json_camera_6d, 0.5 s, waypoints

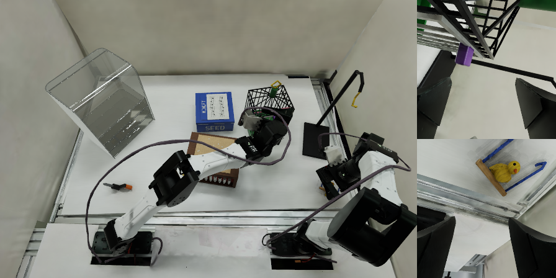R 448 184 797, -2 45 89, 92 -33 19, 71. L 281 -69 848, 41 -61 68, 10 -71 -70, 87. Camera 882, -1 -50 -87
{"right": {"position": [0.448, 0.184, 0.797], "rotation": [-0.380, -0.828, 0.412, 0.925, -0.329, 0.191], "gripper": 0.071}, "left": {"position": [0.281, -0.069, 0.848], "rotation": [-0.906, -0.357, 0.228, 0.101, -0.706, -0.701], "gripper": 0.087}}

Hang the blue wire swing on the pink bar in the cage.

{"right": {"position": [0.447, 0.178, 0.798], "rotation": [-0.389, -0.843, 0.373, 0.920, -0.333, 0.206], "gripper": 0.069}, "left": {"position": [0.281, -0.069, 0.848], "rotation": [-0.906, -0.355, 0.228, 0.099, -0.705, -0.702], "gripper": 0.087}}
